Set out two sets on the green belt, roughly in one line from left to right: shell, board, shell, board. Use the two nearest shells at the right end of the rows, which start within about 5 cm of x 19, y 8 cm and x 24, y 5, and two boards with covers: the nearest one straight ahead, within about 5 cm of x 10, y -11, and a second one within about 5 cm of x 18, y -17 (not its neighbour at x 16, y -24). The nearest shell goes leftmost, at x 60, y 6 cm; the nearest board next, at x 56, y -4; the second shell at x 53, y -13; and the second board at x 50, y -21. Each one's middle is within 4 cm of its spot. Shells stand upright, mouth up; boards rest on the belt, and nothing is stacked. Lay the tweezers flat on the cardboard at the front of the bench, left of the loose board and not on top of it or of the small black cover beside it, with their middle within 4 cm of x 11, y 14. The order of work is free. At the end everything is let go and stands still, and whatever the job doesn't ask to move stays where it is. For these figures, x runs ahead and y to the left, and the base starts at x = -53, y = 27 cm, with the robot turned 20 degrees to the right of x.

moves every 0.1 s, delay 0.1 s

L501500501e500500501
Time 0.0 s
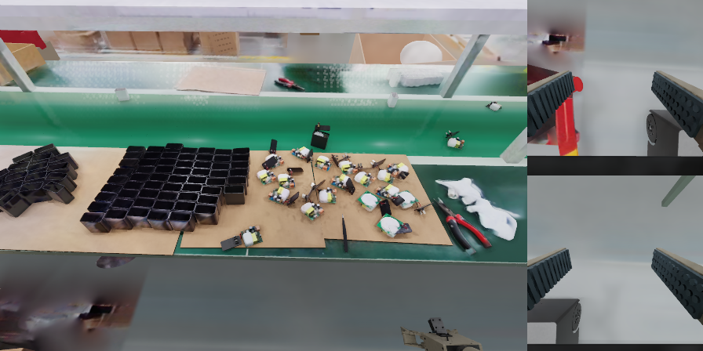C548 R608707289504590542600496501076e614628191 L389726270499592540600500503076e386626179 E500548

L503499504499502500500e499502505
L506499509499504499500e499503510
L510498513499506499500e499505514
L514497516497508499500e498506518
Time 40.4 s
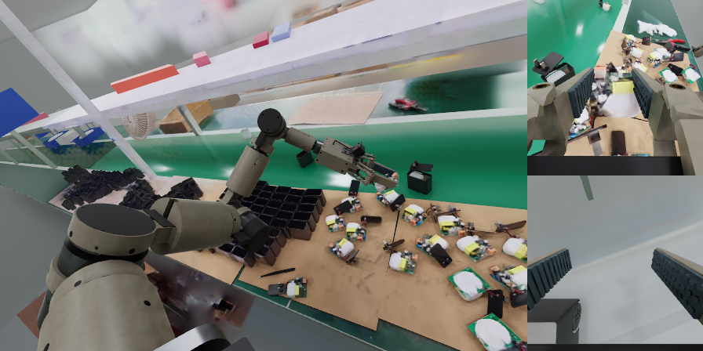C535 R612707187535590524564496423076e540629121 L539625381576559471480480404039e436599361 E555550

L496533590502472507490e498492507
L483538604504469508490e498490508
L469538608507468508490e497490508
L458534602509470509490e496491508
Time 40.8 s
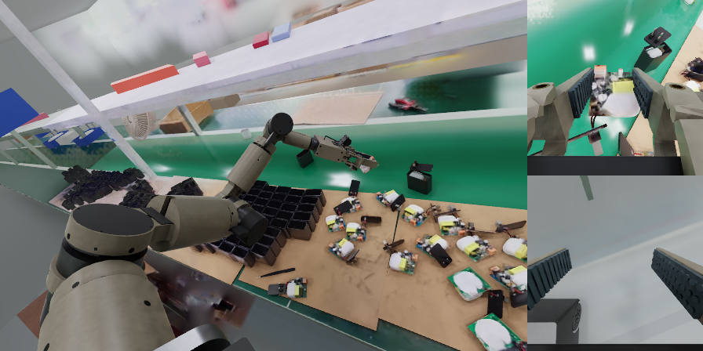C535 R612707187535590524564496423076e540629121 L532640422574567508523486404039e435596364 E555550

L455526586509476508490e497490507
L461517563507483506490e498492505
L475509536504490503490e499496503
L491503512502497501490e499500501
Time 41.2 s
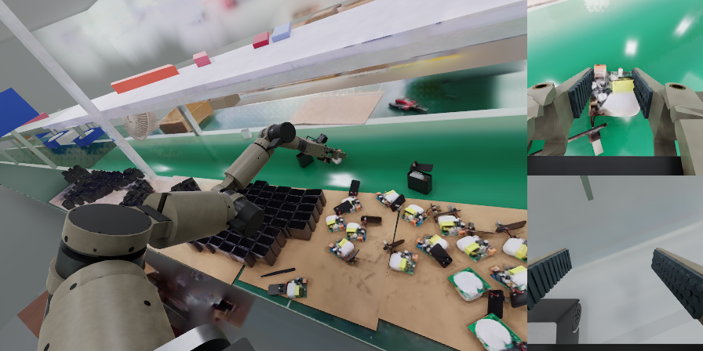C535 R612707187535590524564496423076e540629121 L516648450562571534549499413039e434593366 E555550

hold
hold
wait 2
L500505501
L500511501
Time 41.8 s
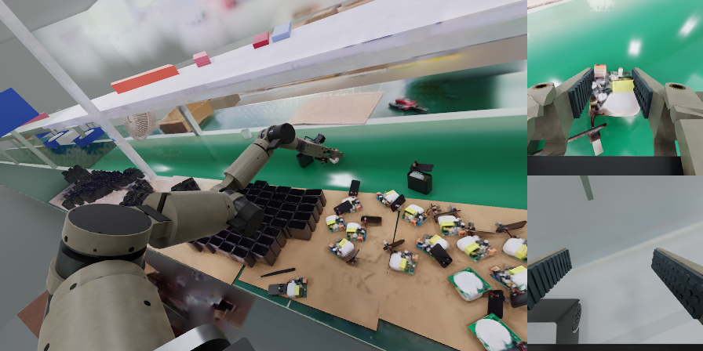C535 R612707187535590524564496423076e540629121 L515649451561571535549500413039e434593366 E555550

L501511500
L501509500
L500505500500499500522
L500501499500499500522e495501501
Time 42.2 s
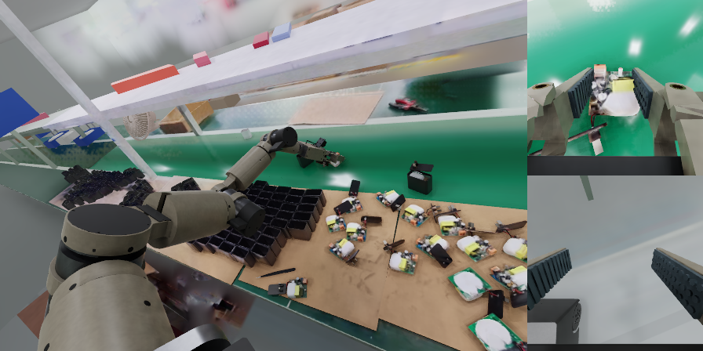C535 R612707187535590524564496423076e540629121 L515653451561571535550500413040e435593366 E555550

L500500499500500500519e496499502
L499500500500500500505
hold
hold
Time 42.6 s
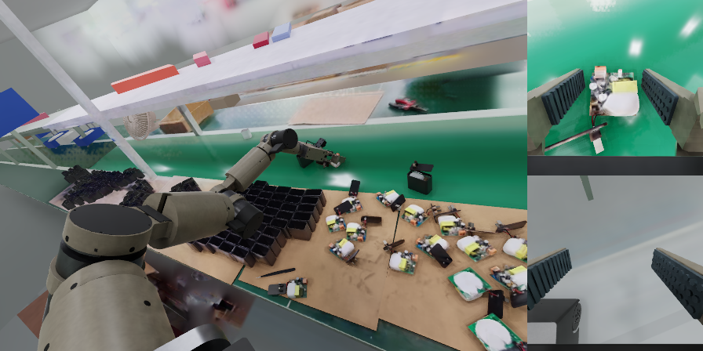C535 R612707187535590524564496423076e540629121 L515653451561571535550500414059e434593366 E555550

hold
L500495500
L500490500
L500472500
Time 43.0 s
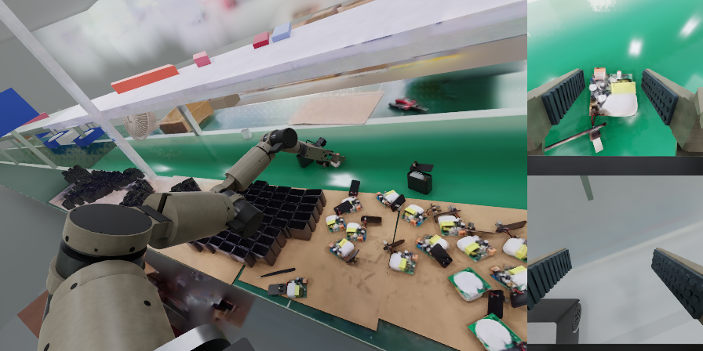C535 R612707187535590524564496423076e540629121 L516649450561571535550500413059e432593367 E555550

L500455501
L492456486500507499500e477494509
L483461470500514499500e463499509
L477467466501515501500
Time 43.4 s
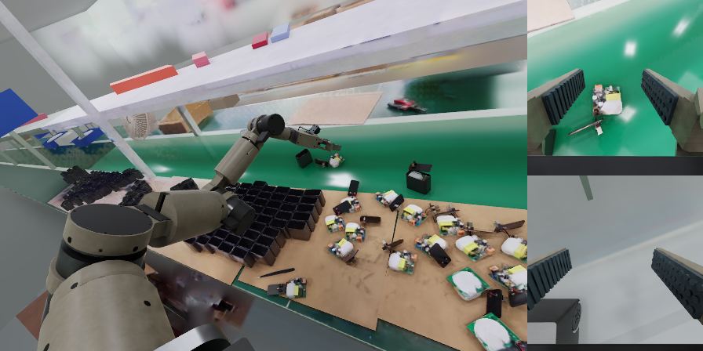C535 R612707187535590524564496423076e540629121 L511630441566571526537499407059e423591369 E555550

L477468465501515500500
L486482480500509500500
L496497499
hold
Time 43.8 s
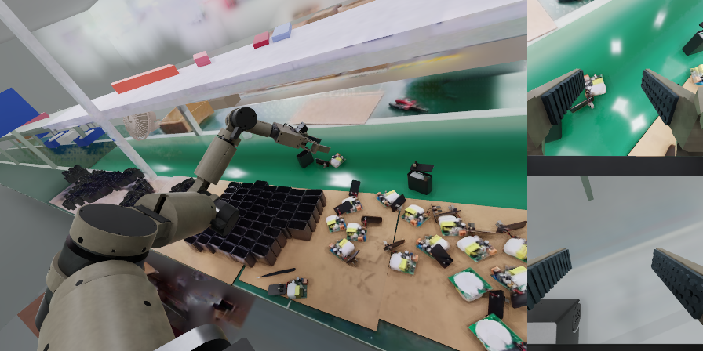C535 R612707188535590524564496423076e540629121 L506624434568571519527499404059e416591370 E555550

hold
hold
L498502494499501500500e498504498
L494509479497506499500e494511494
L487517461495512498500e489518489
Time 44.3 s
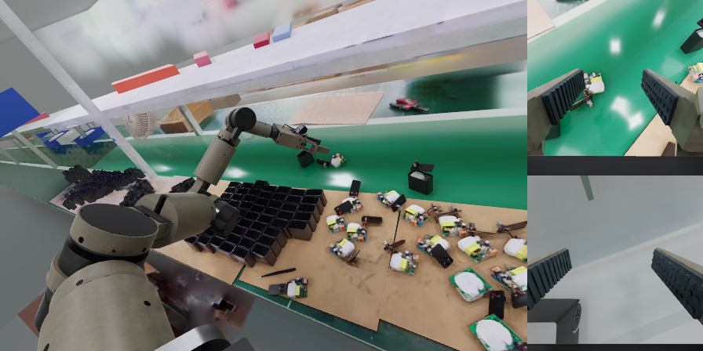C535 R612707187535590524564496423076e540629121 L505626430569571514523497403059e415594368 E555550

L479519447494516498500e485524483
L471517436494520496500e481526479
L464513430496523494500e477527475
L458508428498524493500e475526472
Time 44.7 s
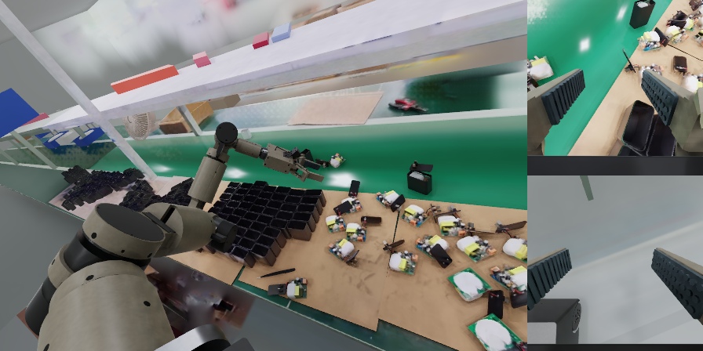C535 R612707187535590524564496423076e540629121 L491633397573566482486489402059e405605358 E555550

L454503433501522492500e474523471
L454500440504521491500e475519471
L458499449505518493500e479514475
L466499462504513495500e483509481
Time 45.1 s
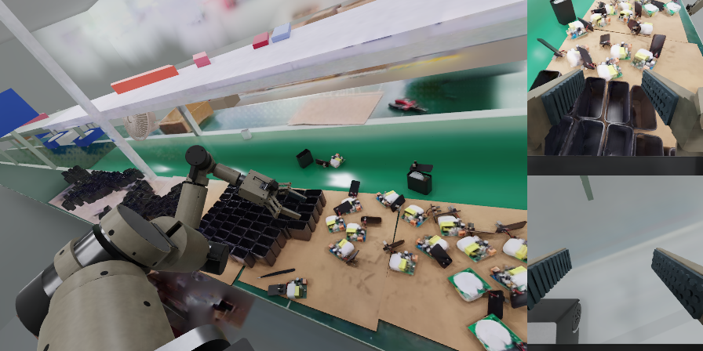C535 R612707187535590524564496423076e540629121 L474633374572559464458497409059e397612349 E555550

L480501478502508497500e490505488
L493501493e497502496
hold
hold
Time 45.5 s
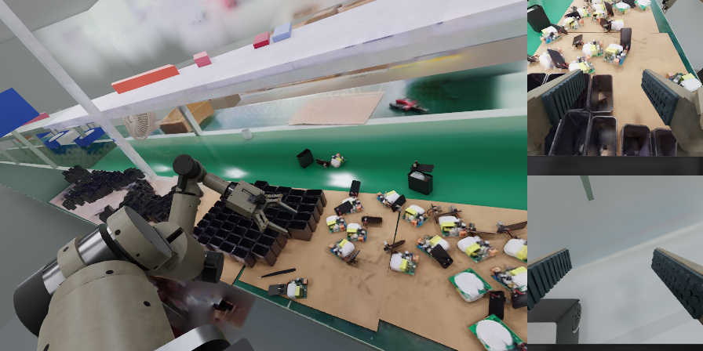C535 R612707187535590524564496423076e540629121 L469633368571558460452499412059e394614345 E555550

hold
hold
L503503500500499500460
L505506500500498500460
L503508500500498500471
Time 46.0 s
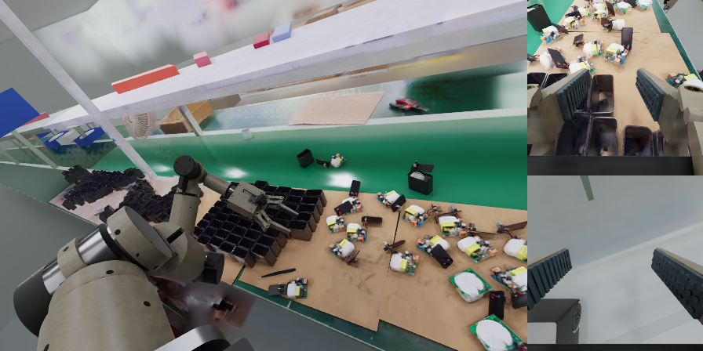C535 R612707187535590524564496423076e540629121 L470634368572558461453500412030e394615344 E555550

L501509500500499500489
L500510499
L500511499
L500511500
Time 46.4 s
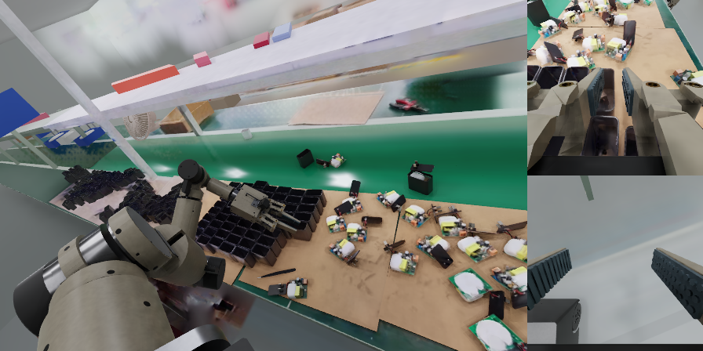C535 R612707187535590524564496423076e540629121 L470639368572558462454500411020e395616342 E555550

L500511500
L500506500500500500480
L500501500500500500480
L501500500500500500491
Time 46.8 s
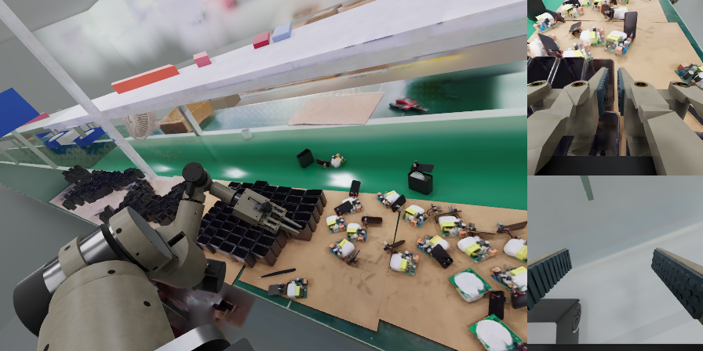C535 R612707187535590524564496423076e540629121 L470642368572558462454500411000e395617341 E555550

hold
hold
hold
L499495499
L498490498
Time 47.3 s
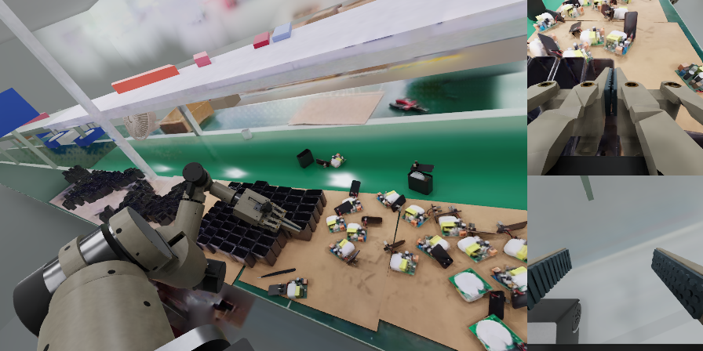C535 R612707187535590524564496423076e540629121 L470641368572558462454499411001e395616342 E555550

L498471498
L499453498
L504449505501493500499
L508450510501486500499
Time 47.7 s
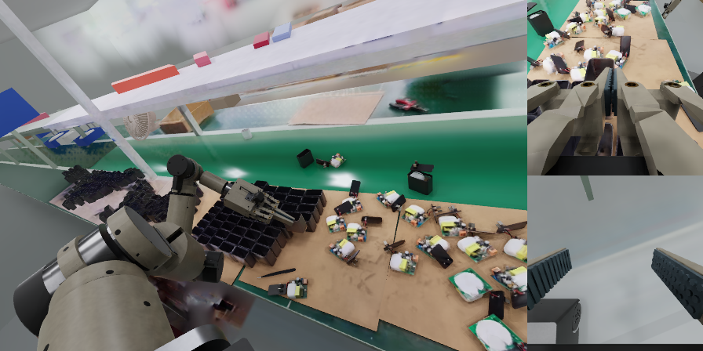C535 R612707187535590524564496423076e540629121 L470621369575558468461499408001e394613346 E555550

L504473506501492499499
L500495502
hold
hold
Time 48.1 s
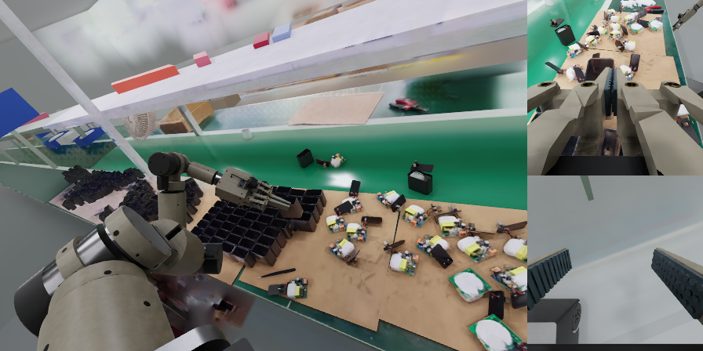C535 R612707187535590524564496423076e540629121 L471617370577558471465500406001e394612347 E555550

hold
L502500501499499500499e501499501
L507501506497497501499e502498504
L513501512496495503499e503495508
L519502518494492504499e504494510
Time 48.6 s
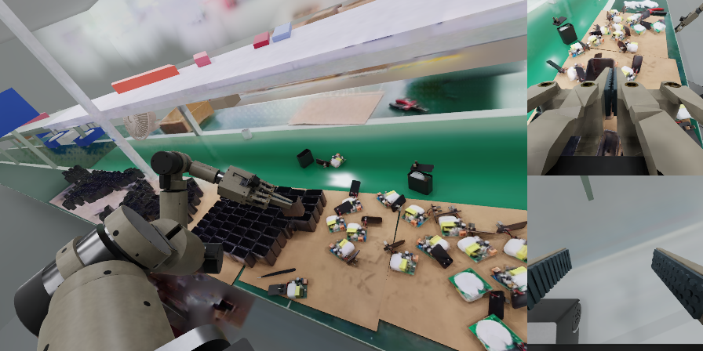C535 R612707187535590524564496423076e540629121 L474617373577558473469496405001e395611349 E555550

L524504524493489504499e506493512
L528506529493487505499e507491514
L531508533492485506499e508489516
L532510536493484506499e509487517
